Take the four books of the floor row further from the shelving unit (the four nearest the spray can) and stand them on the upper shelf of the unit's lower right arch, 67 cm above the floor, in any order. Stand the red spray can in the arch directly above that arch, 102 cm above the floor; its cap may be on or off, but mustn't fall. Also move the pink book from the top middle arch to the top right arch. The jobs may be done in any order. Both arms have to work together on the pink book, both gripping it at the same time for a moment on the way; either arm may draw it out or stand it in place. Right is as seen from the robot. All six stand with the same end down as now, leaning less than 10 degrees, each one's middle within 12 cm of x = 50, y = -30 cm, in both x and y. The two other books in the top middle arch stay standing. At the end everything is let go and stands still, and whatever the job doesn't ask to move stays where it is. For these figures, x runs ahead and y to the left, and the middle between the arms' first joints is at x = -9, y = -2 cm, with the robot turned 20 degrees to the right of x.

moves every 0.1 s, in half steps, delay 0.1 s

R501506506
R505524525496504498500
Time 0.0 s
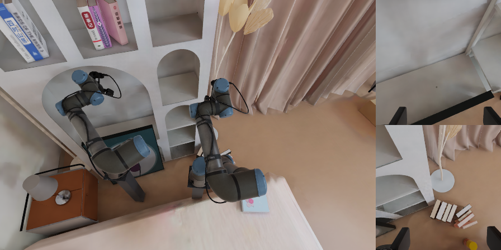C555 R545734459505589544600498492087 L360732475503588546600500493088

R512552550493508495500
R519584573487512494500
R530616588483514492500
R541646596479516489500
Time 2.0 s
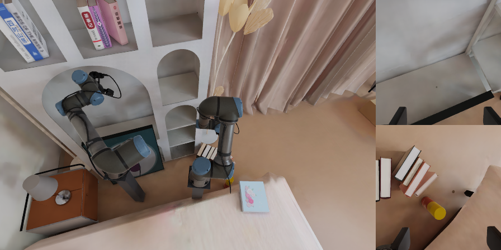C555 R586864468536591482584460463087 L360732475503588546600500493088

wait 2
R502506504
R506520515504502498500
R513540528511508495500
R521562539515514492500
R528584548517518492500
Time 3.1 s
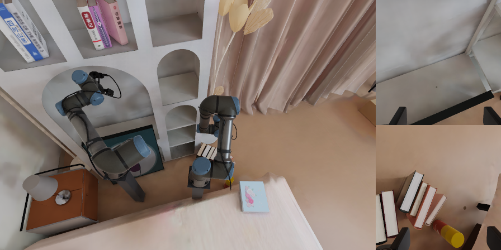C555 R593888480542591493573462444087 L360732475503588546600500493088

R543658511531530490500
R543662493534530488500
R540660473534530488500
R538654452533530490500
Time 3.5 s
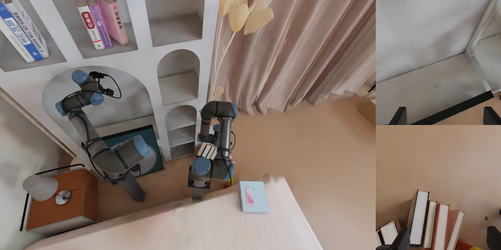C555 R601917482548588503558471424087 L360732475503588546600500493088

R532646435531530492500
R527634423531528492500
R521618414529526491500
R517602411527522493500
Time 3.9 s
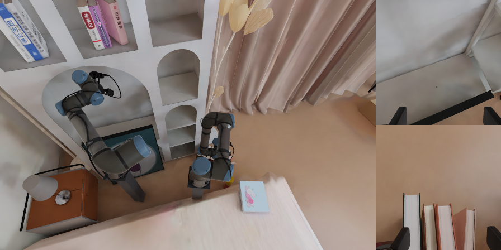C555 R606943471554583512542485410087 L360732475503588546600500493088

R512584415523520495500
R509564425519516496500
R505544440514512498500
R505526462508508499500
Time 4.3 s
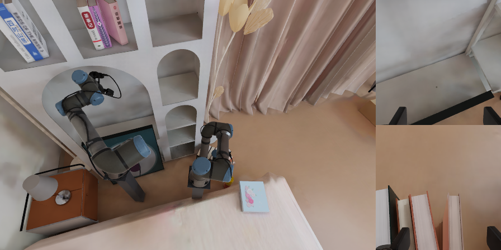C555 R608958456558580517531498405087 L360732475503588546600500493088

R502510482
R503502494
hold
hold
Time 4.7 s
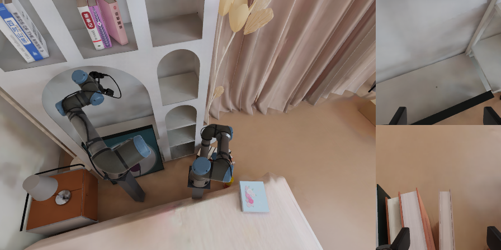C555 R608960453559579517528500404087 L360732475503588546600500493088

hold
hold
R506508501500500500460
R510518503500500500460
R512526503500500500460
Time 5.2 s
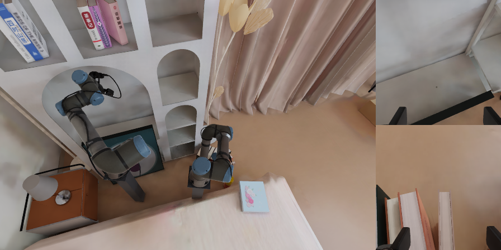C555 R609961453559579517528500404078 L360732475503588546600500493088

R512526503500500500463
R512526503500498500480
R512524503500498500485
R508516501
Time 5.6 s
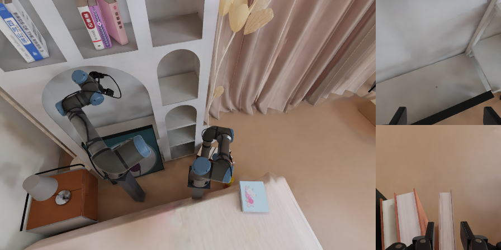C555 R611965454559579518529500404032 L360732475503588546600500493088

R506514501
R506516501
R506518501
R506516501
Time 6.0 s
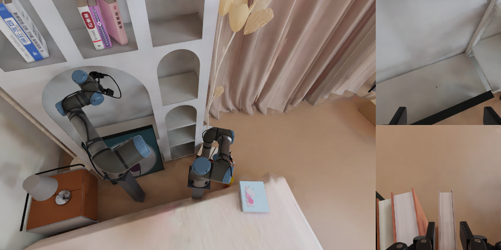C555 R613968454559579518529500404032 L360732475503588546600500493088

R506516501
R506516501
R504512500
R504510502
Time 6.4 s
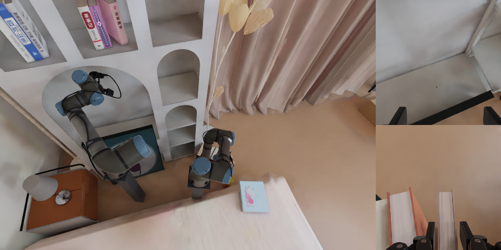C555 R614971454559579518529500404032 L360732475503588546600500493088

R504510502
R504512500
R502510500
R502508500
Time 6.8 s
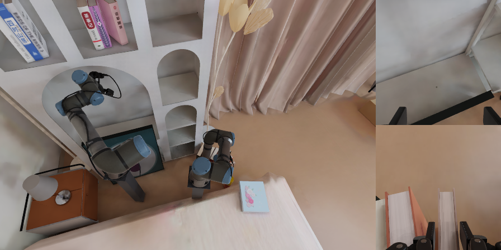C555 R615973455559579518529500404032 L360732475503588546600500493088

R502506500
R502506500
R502506500
R502506500
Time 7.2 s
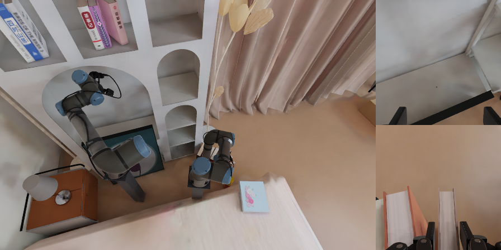C555 R615974455559579518529500404032 L360732475503588546600500493088

R502506498
R502506500
R502506500
R502506500
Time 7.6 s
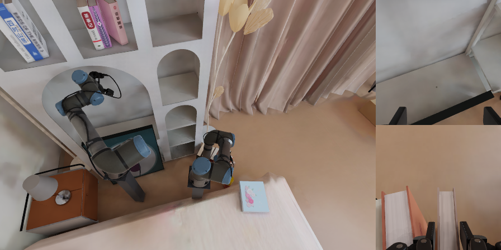C555 R615975455559579518529500404032 L360732475503588546600500493088

R502506500
R502506500
R502506500
R502506500
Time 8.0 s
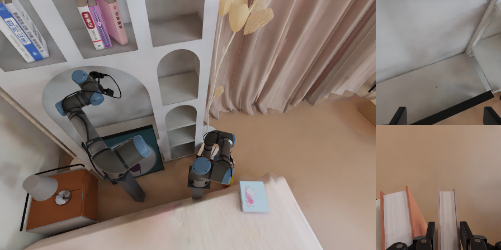C555 R616976455559579518529500404032 L360732475503588546600500493088

R500504500
hold
hold
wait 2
R500502500500500500468
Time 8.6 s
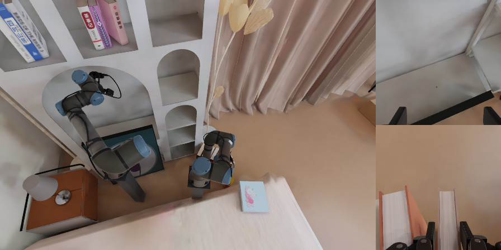C555 R616976455559579518529500404032 L360732475503588546600500493088

R500502500500500500468
R500500500500500500470
R500500500500500500475
R500500500500500500475
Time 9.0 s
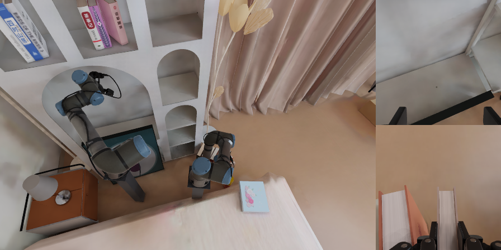C555 R616976455559579518529500404025 L360732475503588546600500493088

R500500500500500500475
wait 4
R500494500
R500486500
R500486500
R501490506
R501496506
R501496506
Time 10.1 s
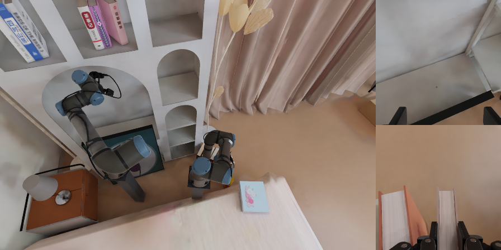C555 R616975454559579518529500404025 L360732475503588546600500493088

R502496504
R502496504
R502496504
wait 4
R502502498500496500490
R503506490498484502490
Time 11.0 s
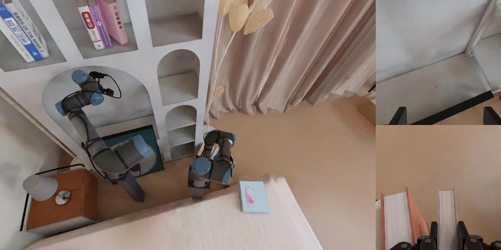C555 R616974455559579518529500404025 L360732475503588546600500493088

R504510480498470504490
R504512470498462502490
R503508472500462498490
R502504480500472498490
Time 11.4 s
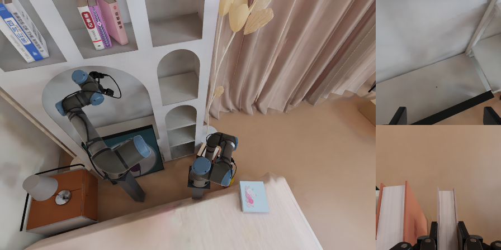C555 R617975452554579528546500411025 L360732475503588546600500493088

R501502490500486498490
R498502496
R498502496
R498502496
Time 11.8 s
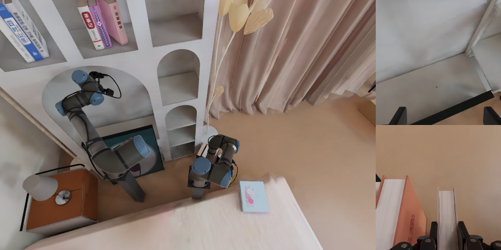C555 R617975451552578533554500416025 L360732475503588546600500493088

R498504496
R498504496
hold
hold
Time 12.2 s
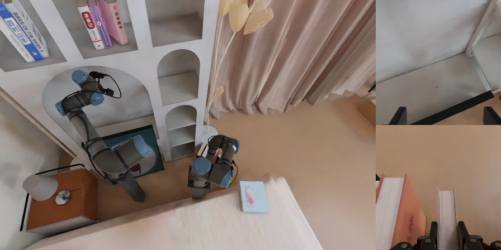C555 R617976450552579533554499416025 L360732475503588546600500493088

hold
hold
R500498500500500500516
R500496500500500500516
R500496500500500500516
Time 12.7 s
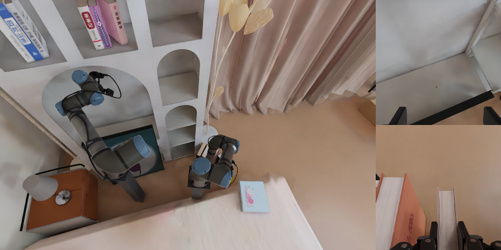C555 R617976450552579533554499416028 L360732475503588546600500493088

R502498502500500500509
R502498502
hold
hold
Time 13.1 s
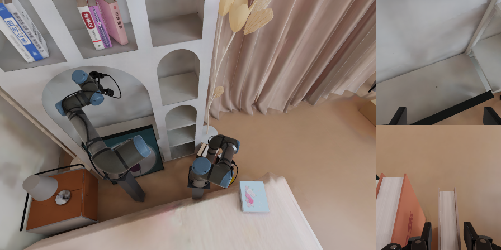C555 R617976450552579533554499416041 L360732475503588546600500493088

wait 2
R500484502
R500454502
R500440502
R500460502
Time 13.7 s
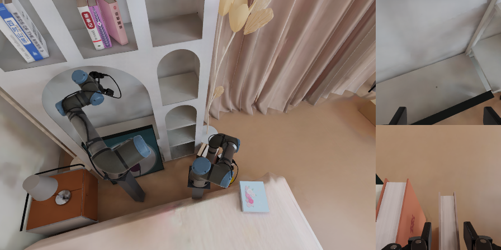C555 R617971450552579533554499416041 L360732475503588546600500493088

R500486502
R500500500
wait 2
R498498502503500494500
R495492507510498481500
